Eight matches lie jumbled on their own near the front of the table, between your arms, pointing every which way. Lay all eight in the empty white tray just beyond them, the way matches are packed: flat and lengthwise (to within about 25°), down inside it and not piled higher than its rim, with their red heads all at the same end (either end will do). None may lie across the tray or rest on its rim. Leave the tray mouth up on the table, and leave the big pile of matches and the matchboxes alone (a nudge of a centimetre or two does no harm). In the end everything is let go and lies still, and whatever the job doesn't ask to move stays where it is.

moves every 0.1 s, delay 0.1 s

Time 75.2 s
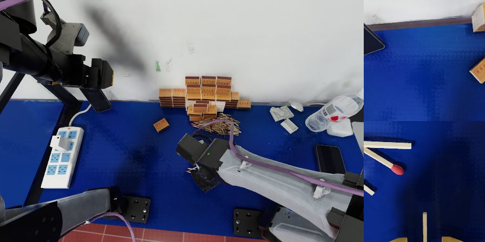C564 R514655272501600498587500549014 L440583321506588546599499489093

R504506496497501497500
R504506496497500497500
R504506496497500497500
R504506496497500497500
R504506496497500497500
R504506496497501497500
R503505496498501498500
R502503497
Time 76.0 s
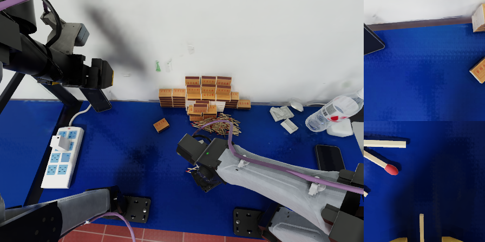C564 R514656272502600497587500549014 L440583321506588546599499489093

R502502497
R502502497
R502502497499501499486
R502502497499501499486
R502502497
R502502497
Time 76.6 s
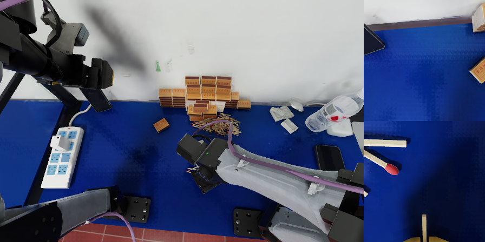C564 R514656271502600497587500548000 L440583321506588546599499489093

R502502497
R502502498
R502492497
R502482497
R501479500498508498500
R498477504498517499500
R494479509498524501500
R496483508496528501500
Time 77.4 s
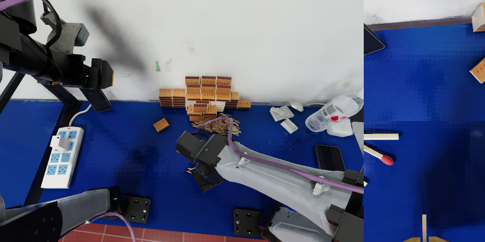C564 R515653272504600495591499542000 L440583321506588546599499489093

R495486506494529501500
R494488505493530501500
R492490505492530502500
R491490505492531502500
R490491506492531503500
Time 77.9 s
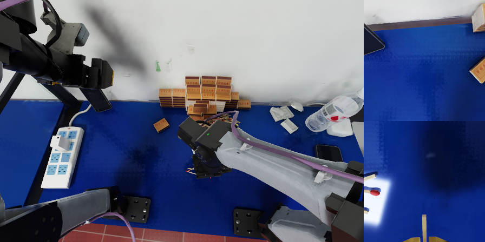C564 R514649278502600492600499510000 L440583321506588546599499489093

R489491505493531503500
R489491505493531504500
R489491506493531504500
R489492507493531504500
R488493508493531505500
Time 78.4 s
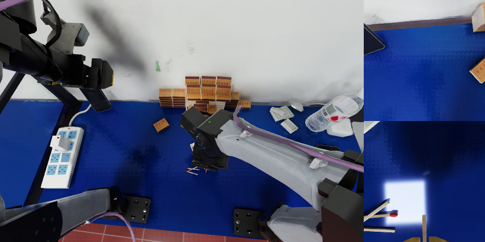C564 R512648282495599489597502474000 L440583321506588546599499489093

R488493508493531505500
R487493509494531506500
R485493511495531506500
R484493513496531507500
R482494516497531508500
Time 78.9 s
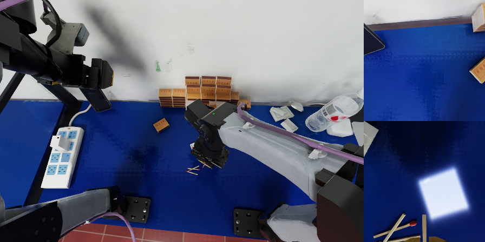C564 R512647285489598486582501442000 L440583321506588546599499489093

R482494517498532509500
R481495518498532509500
R482495518498532509500
R482496517498531509500
R483497517499531509500
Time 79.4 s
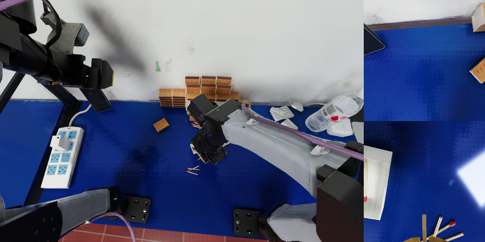C564 R510647290480598491556503417000 L440583321506588546599499489093

R486501515498523507500
R490504512497515505500
R492506509496508504500
R493507508496504503500
R491504509497502503500
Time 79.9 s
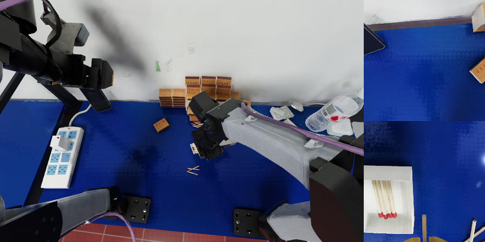C564 R509649294477597494537503407000 L440583321506588546599499489093

R491502510498502504500
R490500512499501504500
R490497510500501504500
R489496509500500505500
R489495507500500505500
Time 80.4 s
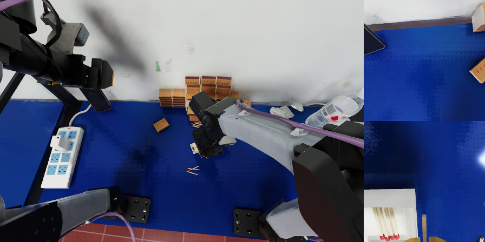C564 R509652296479597491535499406000 L440583321506588546599499489093

R490495506500500505500
R490495506501500505500
R490495506501500505500
R490495506500500505500
R490494505500500505500
R490495505500500505500
R490494505500500505500
R490495505500500505500
R490495505500500505500
R490495505500500505500
R490495505500500505500
R490495505500500505500
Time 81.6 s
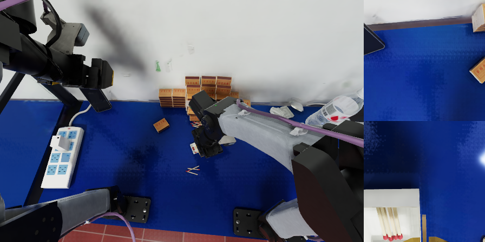C564 R509652296478597492535500406000 L440583321506588546599499489093

R492495505500500504500
R494497503
R497498501
hold
hold
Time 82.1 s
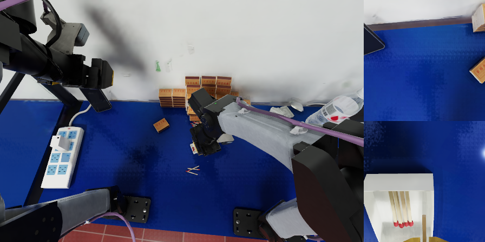C564 R507651297475596492535501406000 L440583321506588546599499489093

hold
R500502504
R501504507
R501505509
R501505509500499499500
R501504509
R501504509
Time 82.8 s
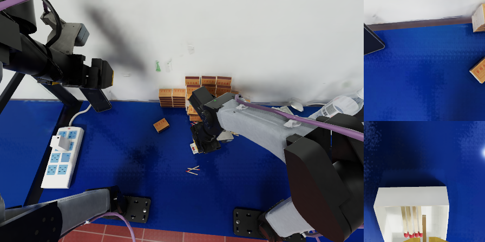C564 R507652300475596491535500406000 L440583321506588546599499489093

R503504507500499499500
R502503505
R501502503
hold
hold
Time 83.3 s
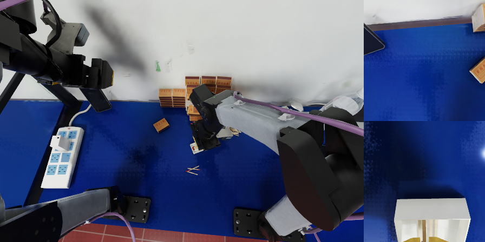C564 R507653302476597491535500406000 L440583321506588546599499489093

hold
R501491500500500500514
R501480500500500500506
R501480497500491498500
R502483490499483496500
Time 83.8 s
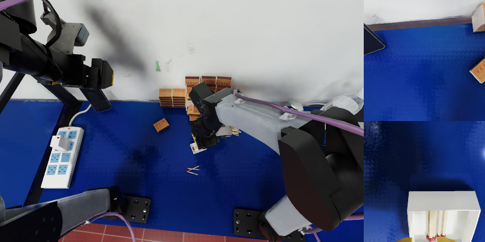C564 R506651304475596492536502407005 L440583321506588546599499489093

R504489484499476494500
R505493480499472493500
R504496478499470492500
R504498479500469491500
R506500480501469491500
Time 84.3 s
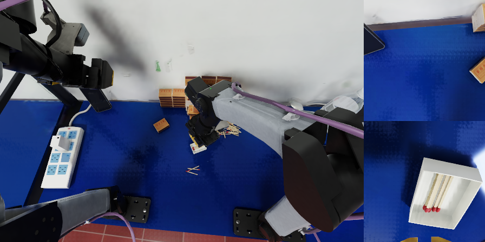C564 R505647302478597488559504419003 L440583321506588546599499489093

R507500481501469491500
R507500482502469491500
R506499483502469491500
R506499484503468491500
R507499484503468491500
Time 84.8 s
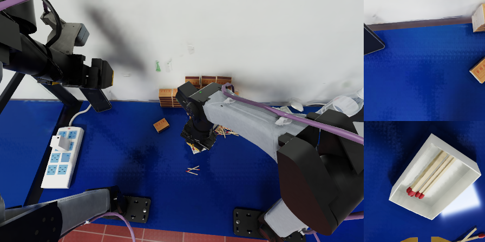C564 R503646297487598486584504446003 L440583321506588546599499489093

R507499485504468491500
R507499485504469492500
R507498486504469493500
R508498486505469493500
R509497485505469493500
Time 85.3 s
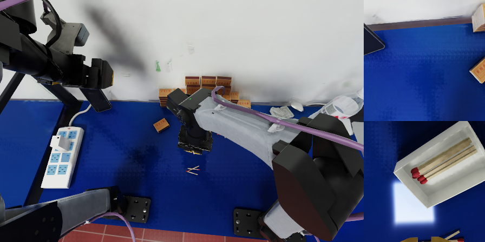C564 R501646294494599489598503479003 L440583321506588546599499489093

R509497484506468494500
R509496483506468495500
R509494485507468496500
R506493488508469497500
R505494489508469498500
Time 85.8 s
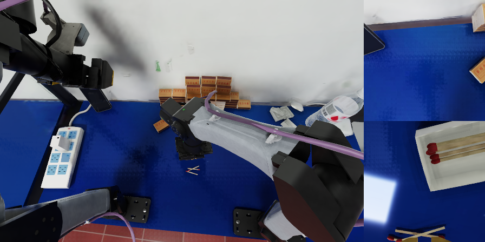C564 R501647289501600492599501516003 L440583321506588546599499489093

R504495490509469499500
R503495491509469500500
R502495492509469501500
R501495493509468502500
R501496493509468502500
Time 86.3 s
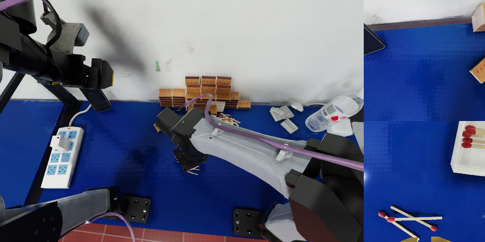C564 R501647284501600497587500550003 L440583321506588546599499489093

R500496493509468502500
R499496493509469503500
R499496493509469503500
R499496493508469504500
R498496493508468504500
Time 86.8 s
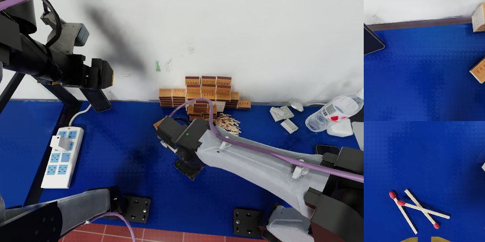C564 R501647281497600501563501578003 L440583321506588546599499489093

R497497492508468505500
R496498491507468505500
R497501493505476503500
R499503495503485501500
R499505495501492500500
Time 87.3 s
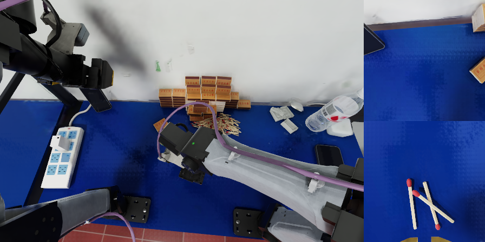C564 R501647278494600504535498594003 L440583321506588546599499489093

R501508494500495499500
R502511493499496498500
R503512493498497497500
R503510493498497498500
R502507494
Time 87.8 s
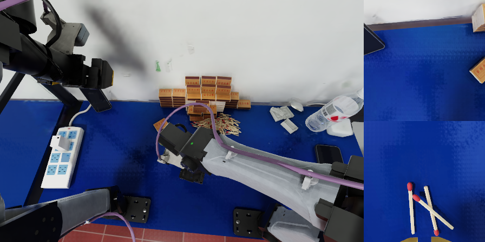C564 R501648278495600503531498595003 L440583321506588546599499489093

R501505494
R502505494
R502505494
R502505494
R502505494
R502505494
R501503495
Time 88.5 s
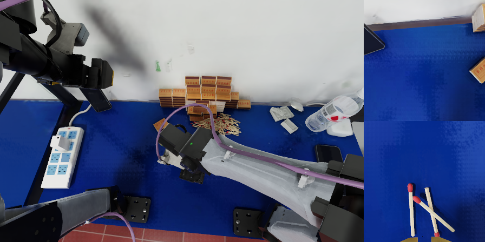C564 R501649278495600503530498595003 L440583321506588546599499489093

R499501496
R499500497
R499500498
hold
R499499498
R499499498
R499499498
R499499498
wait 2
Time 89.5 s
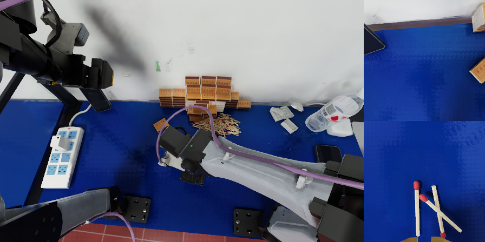C564 R501650277495600502529499596003 L440583321506588546599499489093

hold
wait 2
R500504498499501498508
R501509496498501497508
R501512495497501495500
R502512496497502495500
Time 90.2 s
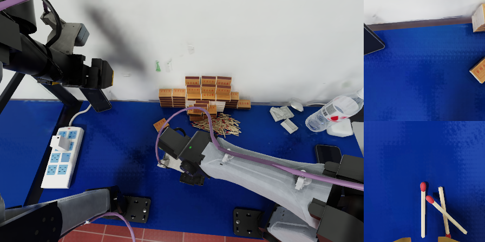C564 R501651276496600502528499596010 L440583321506588546599499489093

R503512497497503495500
R503510498498503496500
R504511498497502495500
R505512498497502495500
R505512498497502495500
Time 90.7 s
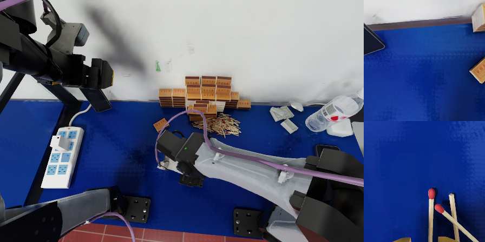C564 R501654275500600499528501596010 L440583321506588546599499489093

R504509499498502496500
R503507499499502497500
R503505499499502497500
R503505499499502497500
R504505499499502497500
R504505500499502497500
R504505500499502497500
R503505499499502497500
R504505500499502497500
R504505500499502497500
R503504500499501497500
R503504500499501497500
R504504500499502497500
R503504500499502497500
R503504500499501497500
R503504500499501497500
R503504500499502497500
R503504500499502497500
R503504500499502497500
R503504500499501497500
R503504500499501497500
R503503500
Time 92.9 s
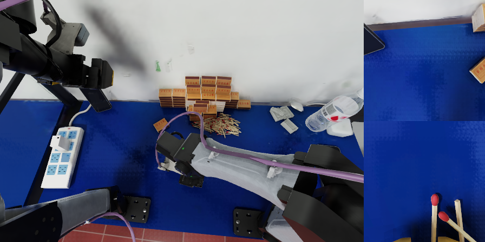C564 R502656274502600498528502596010 L440583321506588546599499489093

R503503500
R503503500
R503503500
R503503500499501498490
R503503500499501498490
R503503498
R503503498
R503503498
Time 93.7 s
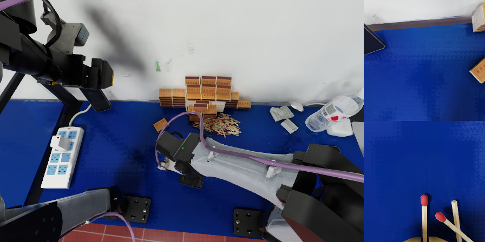C564 R502656275502600498528501596000 L440583321506588546599499489093

R503493499
R503483499
R507477506499494496500
R510472513499486494500
R514473521500479492500
R521478526501475490500
R526485528502473488500
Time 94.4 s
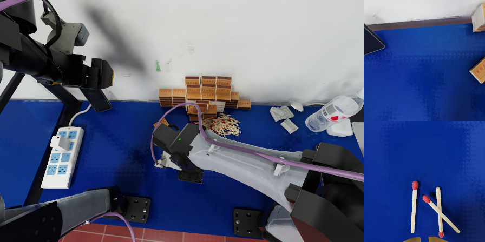C564 R501649278504600498517501598000 L440583321506588546599499489093

R528489528502471487500
R527490530503470487500
R526490532504470488500
R521491524503477490500
R520493523503479491500
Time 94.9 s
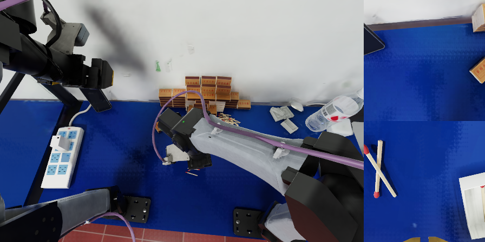C564 R508647288514599504487498599000 L440583321506588546599499489093

R518495522503480492500
R517496523504482492500
R513496520504486494500
R507499517503491495500
R503501515502495496500
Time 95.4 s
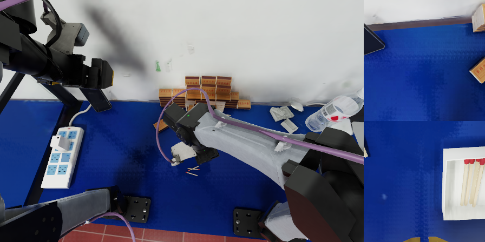C564 R513647293519598508467498594000 L440583321506588546599499489093

R500503515502497496500
R499502516502498497500
R498501516502499498500
R498500515502499498500
R499499513503500498500
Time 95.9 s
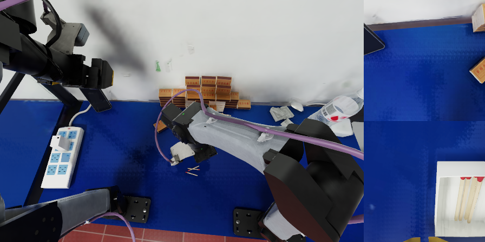C564 R512651294522597506464502593000 L440583321506588546599499489093

R501497511503500498500
R502495510503500498500
R502494510503500499500
R503495510503500499500
R503495509503500498500
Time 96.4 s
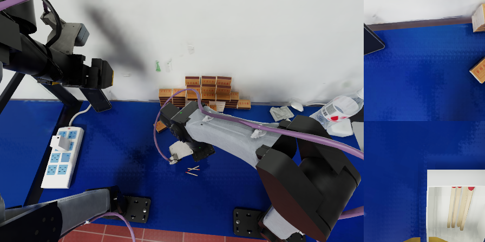C564 R511651295522597506464502593000 L440583321506588546599499489093

R503495509503500498500
R503495509503500498500
R503495509503500499500
R503495509503499499500
R504495507
R504496507
R504496507
R503496507
R503496507
R503496507
R503496507
R503496507
R503496506
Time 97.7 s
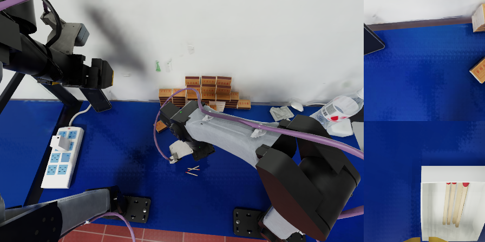C564 R511651296523597507464501593000 L440583321506588546599499489093

R502497504
R501498501
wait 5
R496494494500506504500
R493490487499513507500
R489487480498518511500
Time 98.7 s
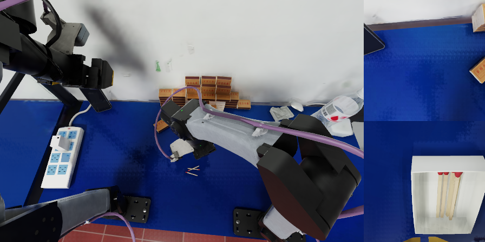C564 R512651297523597508465500594000 L440583321506588546599499489093

R486485474498521513500
R485486468497523515500
R485491463495523514500
R486496460495523514500
R484498461495524515500
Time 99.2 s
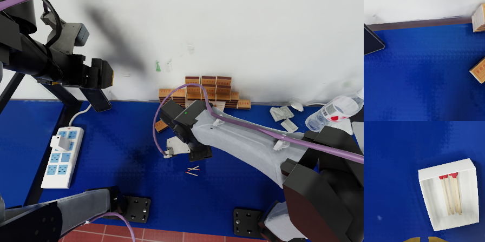C564 R507646292512599507488494599000 L440583321506588546599499489093

R483499463497524516500
R479498467499524517500
R482499476499518514500
R482500479500517513500
R483502481500517513500
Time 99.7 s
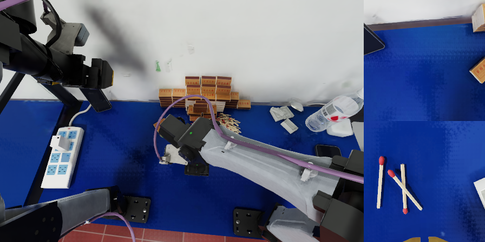C564 R504645282501600506512494599000 L440583321506588546599499489093

R484502479500516513500
R486500484500512511500
R489502489498508508500
R491505492497505505500
R494509491496503503500
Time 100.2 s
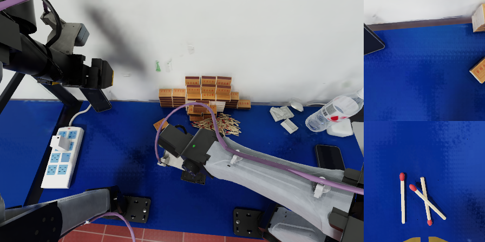C564 R502646278495600508525494597000 L440583321506588546599499489093

R496511490495502501500
R497514489494502500500
R497515489494501500500
R496512489495501500500
R496509490495501501500
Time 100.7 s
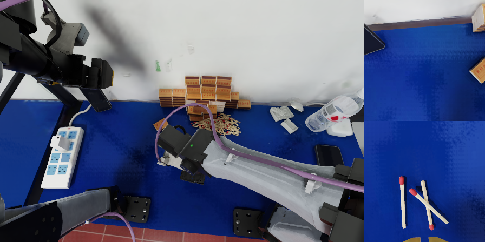C564 R502648278497600507527494596000 L440583321506588546599499489093

R496508490496501502500
R496507490496501502500
R496507491496501502500
R496507490496501502500
R496507490496501502500
R496507490496501502500
R496507490496501502500
R496507490496501502500
R496506492496501502500
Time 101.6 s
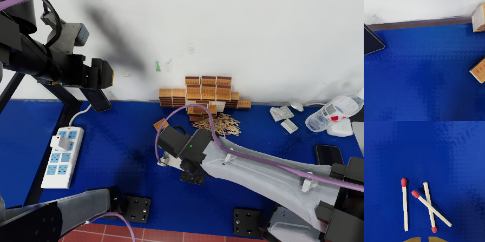C564 R501649278496600506527496596000 L440583321506588546599499489093

R497504494
R498502497
R499502498
R500502498
R500502499
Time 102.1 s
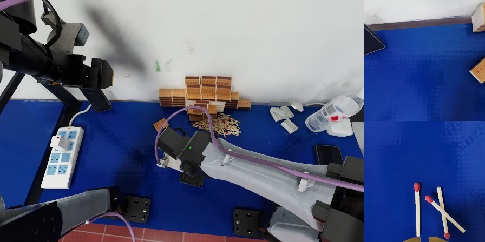C564 R501650276495600503528498596000 L440583321506588546599499489093

R500501499
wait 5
R502507498498500497514
R504511497497500496510
R504514496497500495507
R504511497497500496500
R503509497498500496500
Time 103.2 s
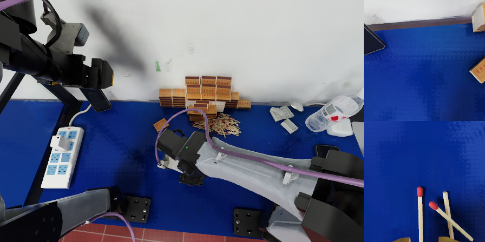C564 R501653275499600500528500596011 L440583321506588546599499489093

R503508497498500496500
R503508497498500496500
R503508498498500496500
R503506499499500497500
R502503499
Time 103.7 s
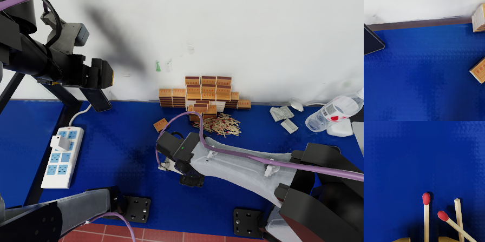C564 R502656274503600497528502596011 L440583321506588546599499489093

R502503499
R502503500
R502503500
R502503499
R502503499
R502503500
R502503499
R502503499499500498490
R502503500499500498490
R502503499
R502503498
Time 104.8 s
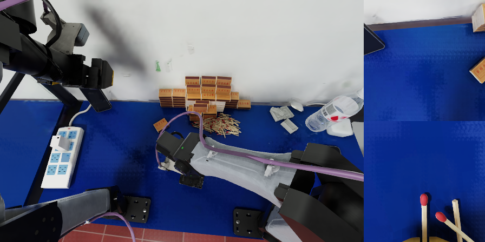C564 R502656275503600497529502596001 L440583321506588546599499489093

R502503499
R502503499
R502493498
R502483499
R506476506499493496500
R509471513500485494500
R515472520501478492500
R522476525501475490500
R528482529502473488500
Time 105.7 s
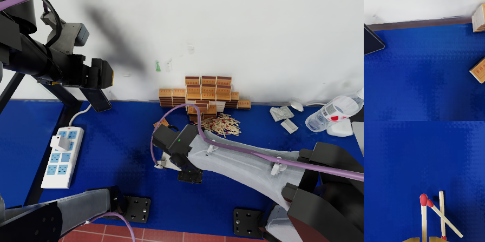C564 R501650278504600498517502599001 L440583321506588546599499489093

R529486530503471486500
R529489531503470486500
R528490532504470486500
R523491525503477489500
R521492523503479490500
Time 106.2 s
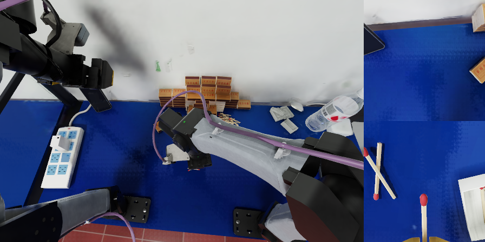C564 R508647288513599504487498599001 L440583321506588546599499489093

R519494522503480490500
R518495524504481491500
R515494521504485492500
R508497518503490494500
R504499516502494495500
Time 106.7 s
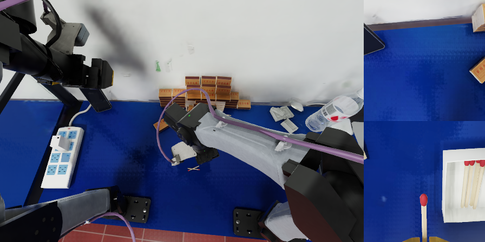C564 R513648293518598508468498595001 L440583321506588546599499489093

R501501515502497495500
R500500515502498496500
R500500515502499496500
R500500515502499496500
R501499513502499496500
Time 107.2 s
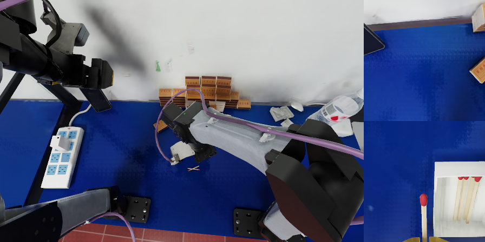C564 R511651294521598506465501594001 L440583321506588546599499489093

R503496511503499497500
R504494510503499497500
R504493510504499497500
R504493510503499497500
R504493510503499497500
R504493510503499497500
R505494509503499497500
